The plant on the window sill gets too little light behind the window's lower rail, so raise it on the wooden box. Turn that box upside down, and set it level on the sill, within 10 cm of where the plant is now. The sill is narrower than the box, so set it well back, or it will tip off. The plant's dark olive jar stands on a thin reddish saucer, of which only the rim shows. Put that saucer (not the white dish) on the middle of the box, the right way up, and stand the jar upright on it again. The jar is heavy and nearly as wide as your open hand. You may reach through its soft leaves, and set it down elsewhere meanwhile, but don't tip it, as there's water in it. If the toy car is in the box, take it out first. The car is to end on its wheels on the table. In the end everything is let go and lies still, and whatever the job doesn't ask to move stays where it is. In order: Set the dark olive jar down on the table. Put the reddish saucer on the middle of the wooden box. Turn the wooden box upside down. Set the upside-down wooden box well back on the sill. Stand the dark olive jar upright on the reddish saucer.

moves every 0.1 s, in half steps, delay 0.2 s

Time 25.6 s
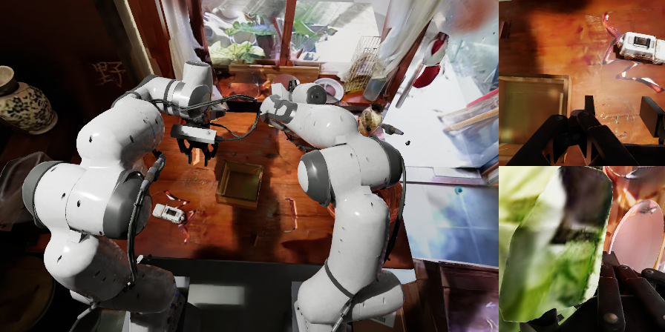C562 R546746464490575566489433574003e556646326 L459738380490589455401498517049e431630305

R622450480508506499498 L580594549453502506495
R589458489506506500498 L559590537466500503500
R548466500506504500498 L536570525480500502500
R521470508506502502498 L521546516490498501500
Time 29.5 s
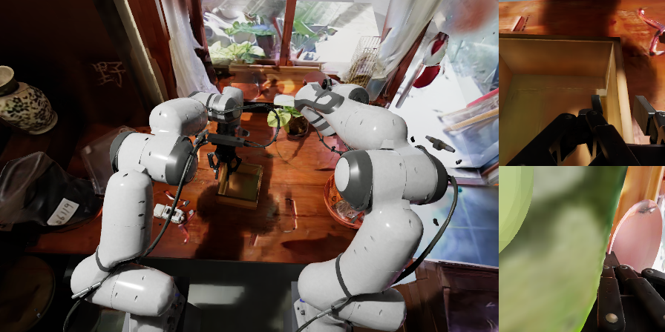C562 R574737459492572569492431572003e572640319 L474775383486565425402499518040e442664344

L494504498504502498460
L496504498504502498464
L496502496504504498473
L496498496504504498483
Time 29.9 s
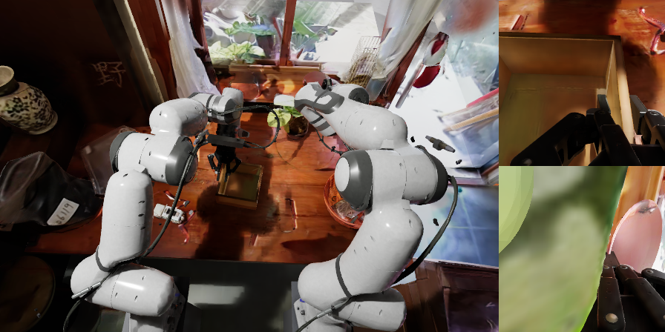C562 R574737459492572569492431572003e572640319 L474776382486565426402499518022e442664344

L496496496502502498490
L496496496502502500490
L496494498500502500490
L496494500
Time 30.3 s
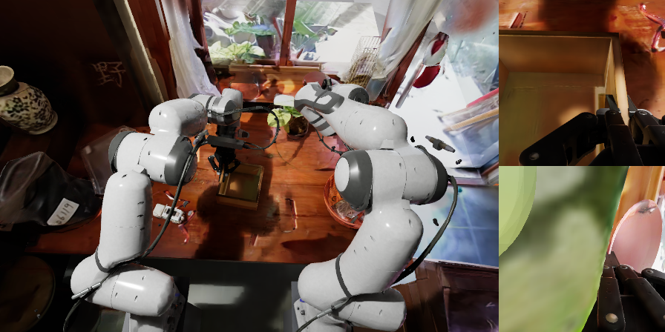C562 R574737459492572569492431572003e572640319 L474776382486567427402500519011e442663343

L498494502
L498496502
L498496502
L500496502
L500496502
L500496502
hold
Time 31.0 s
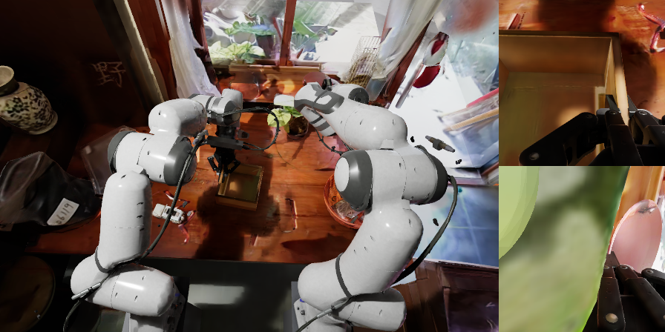C562 R574737459492572569492431572003e572640319 L473776382486567427402500519011e442662343

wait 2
L500474500
L500448500500500500490
L505438506514496499490
L509436513526494496490
L511442513541490493490
L513450509547488494490
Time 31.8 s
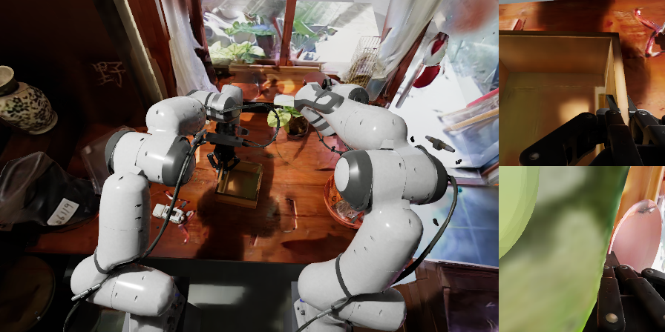C562 R573737459492572569492431572003e572640319 L474770383486569429402500520011e441658340

L512456503551484494490
L512460499553482494490
L514468497553482492490
L516472497553482492490
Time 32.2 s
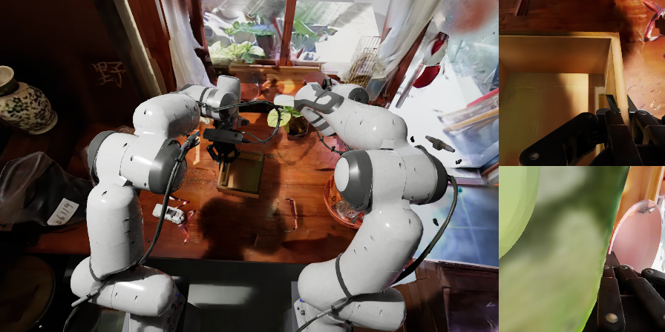C562 R573737459492572569492431572003e572640319 L475763388490583446402499517011e439646330

L516476497555482494490
L518480501555480494490
L516484503555480494490
L513486507554482496490
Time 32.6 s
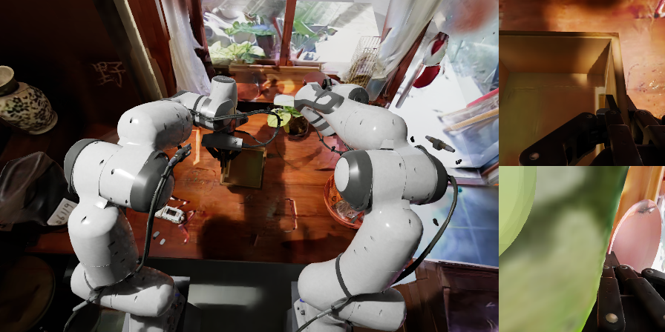C562 R574737459492572569492431572003e572640319 L477758391495595469401499512011e437635317

L511490511556482497490
L513492513556482497490
L515496513556480497490
L517498515556480497490
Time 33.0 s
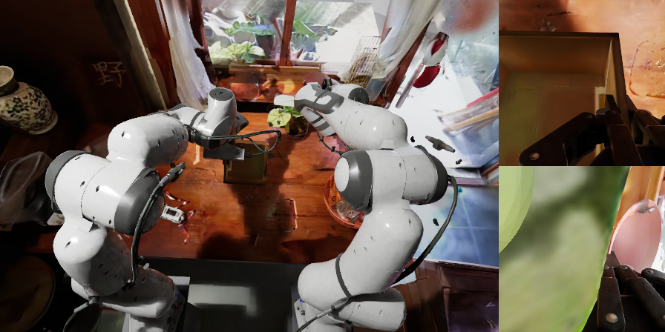C562 R574737459492572569492431572003e572640319 L479757393498600495400498507011e435629305

L519500516552482496490
L521502516549484494490
L521502516543484492490
L523504516541484491490
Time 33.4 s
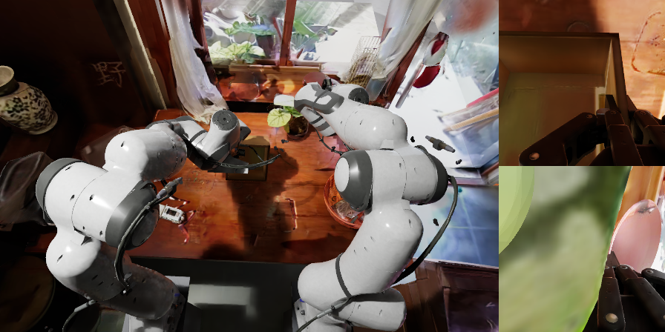C562 R573737459492572569492431572003e572640319 L480758396495597523400495501011e434627300

L525504516537484491490
L529508514535486489490
L533514515533486487490
L535518517531488487490
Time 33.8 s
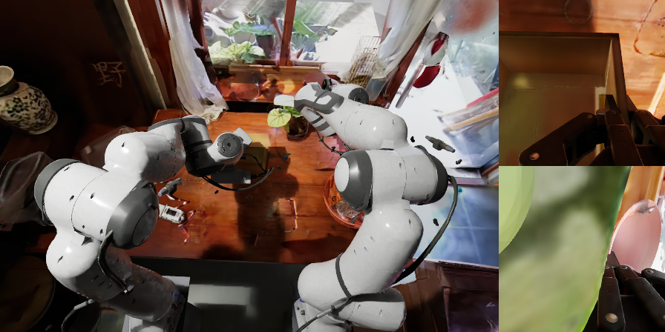C562 R574737459492572569492431572002e572640319 L480759399492590543400493496011e434627300

L538522521531488489490
L540524527533488489490
L538534529527488490490
L536540525521490490490
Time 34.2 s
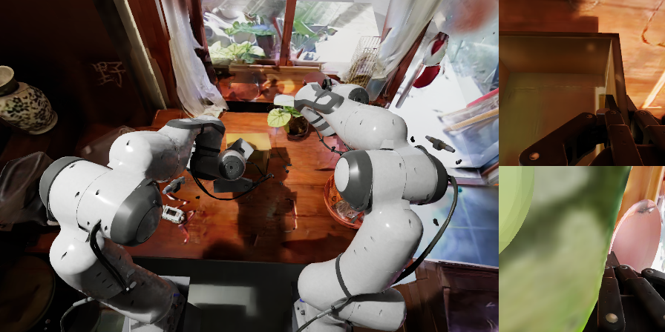C562 R574737459492572569492431572002e572640319 L481760400491581557400494492011e436628302

L530538521513492489490
L525538518507492489490
L523534514503494490490
L523530512501494490490
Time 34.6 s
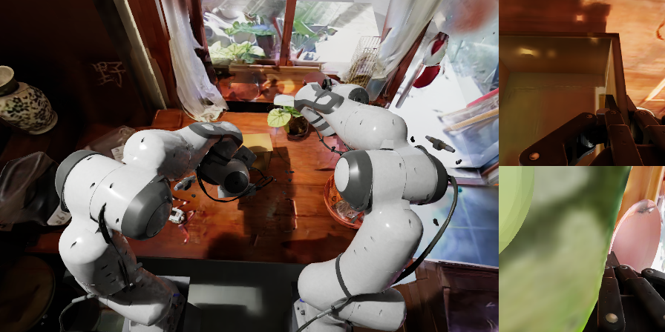C562 R574737459492572569492431572002e572640319 L483765402490575566401495490011e439630306

L523528510501494490490
L521526508501494490490
L522528506501496490490
L522528506501496490490
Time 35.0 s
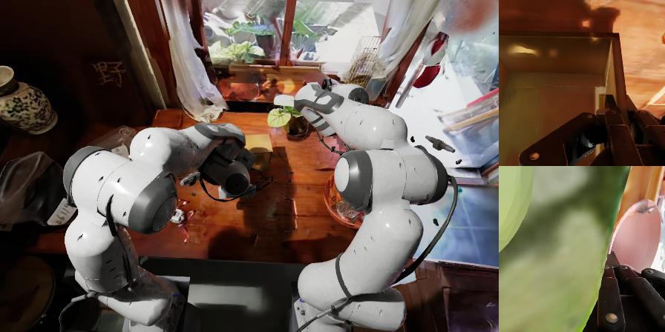C562 R574737459492572569492431572002e572640319 L483768403490574566401496489011e441632309

L522524504501496492490
L520522502499496492490
L520520502499496492490
L520520500499496492490
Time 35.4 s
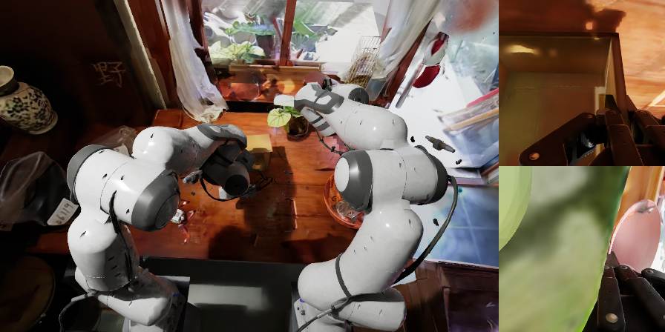C562 R574737459492572569492431572002e572640319 L483769404490574567401497489011e441633310

L520520500499496492490
L520520500499496492490
L518518499499496494490
L514514499
L510510497
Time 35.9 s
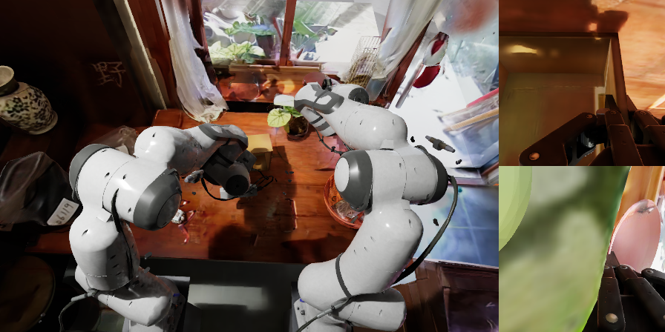C562 R573737459492572569492431572002e572640319 L484770404490574567401498488011e442633311

L506510495
L503510492
L501510492
L501510492
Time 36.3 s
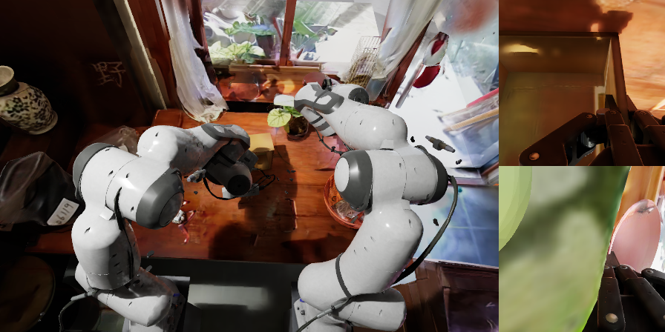C562 R573737459492572569492431572002e572640319 L486771405491574567401500487011e443634312

L501510492496500500534
L501510492496500500534
L501508492496500500533
L498502498498500500523
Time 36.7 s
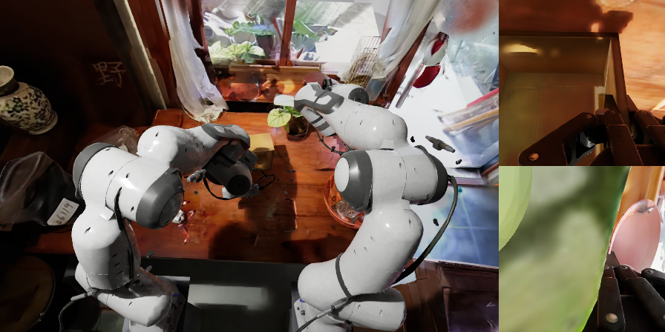C562 R573737459492572569492431572002e572640319 L486771404491574567401500487016e443634312

L496492502500500498514
L496488504500500498506
L496488504
L494490501
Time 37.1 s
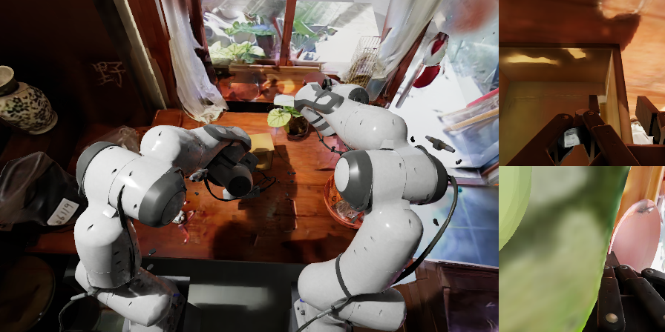C562 R574737459492572569492431572002e572640319 L486773403491575566401500487045e444635313

L492490501
L492492499
L492494497
L494496496
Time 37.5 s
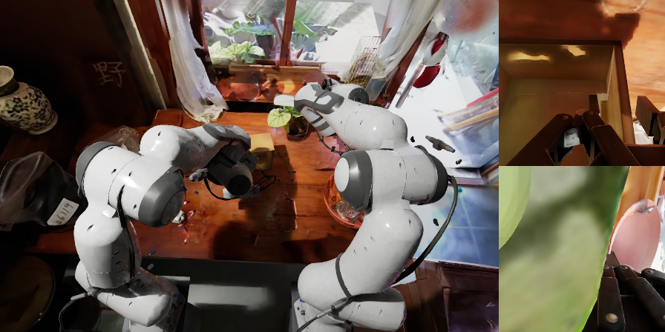C562 R574737459492572569492431572002e572640319 L486773404492575566401500487045e443635313

L494498496
L498482478
L501464462
L505440444
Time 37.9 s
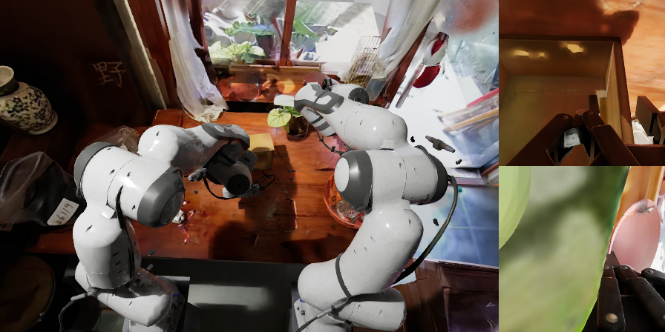C562 R574737459492572569492431572002e572640319 L486772404492575566401501487045e443634312

L508422430
L514410429497508508500
L516406433493516513500
L518416451488526519506
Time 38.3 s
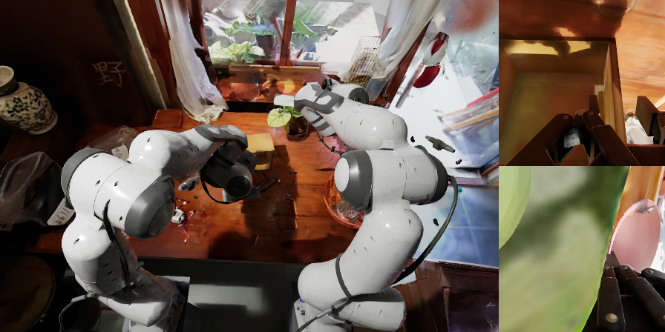C562 R574737459492572569492431572002e572640319 L487765398492576565401501487045e440630305

L517430469486532523506
L517444483484536525508
L519456490480538526500
L523462492480538528507
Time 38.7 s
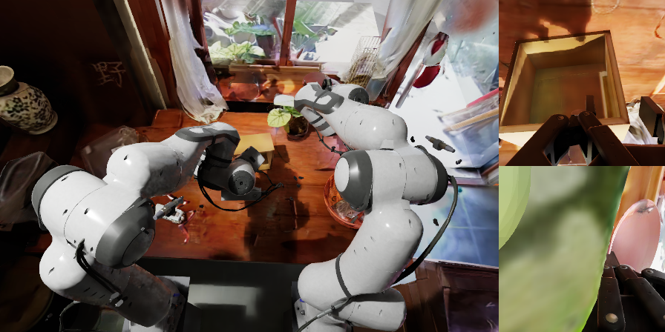C562 R574737459492572569492431572002e572640319 L490752392494578562400492500051e434626293

L525464494478540528500
L530464498479544530507
L530464502479546530500
L529470510481550535508
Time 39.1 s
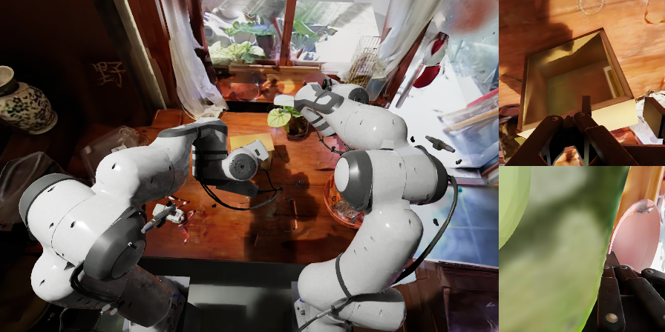C562 R574737459492572569492431572002e572640319 L493745392496584554404481521059e432624289

L529474514481556537505
L528484522483562539510
L528490530483568541506
L529498535483572541510
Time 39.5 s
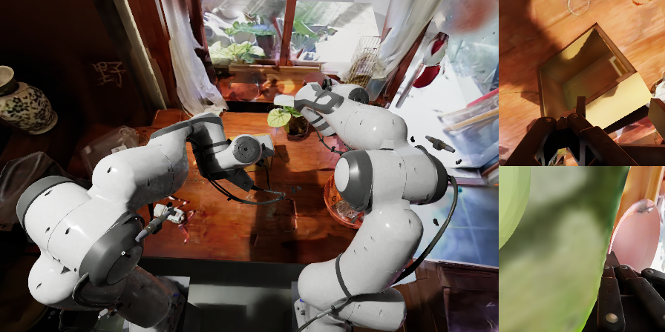C562 R574737459492572569492431572002e572640319 L496739393497587549417471548068e431624287

L531506539481574541506
L535512541481574541512
L537514541480574543507
L535530541481564537509
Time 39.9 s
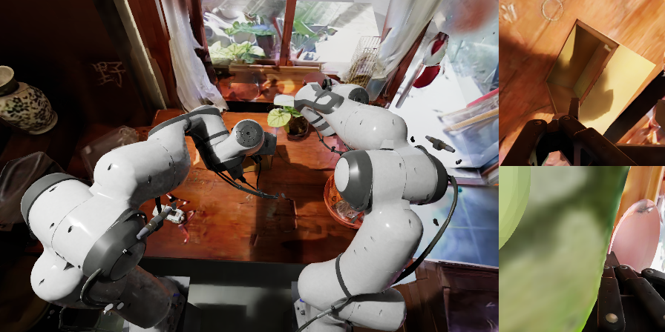C562 R574737459492572569492431572002e572640319 L499735398498589545447461575079e433625289

L535546543483554533500
L529560537486534523500
L524568530489518515500
L516556521491508509500
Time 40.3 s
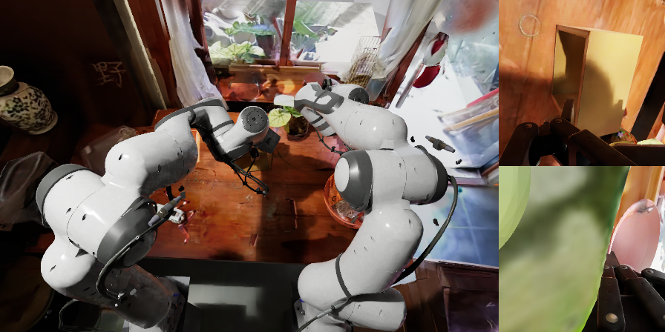C562 R574737459492572569492431572002e572640319 L502736403497591541480459589089e436626295

L515540515493504507500
L513526511496502506500
L511518507496502504500
L510516505496502504500
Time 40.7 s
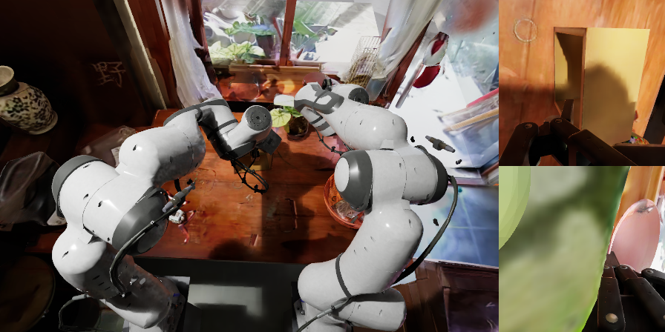C562 R574737459492572569492431572002e572640319 L503742406496592539485461591089e439628300

L510518505496502504500
L510518503496502504500
L508514501
L504508500
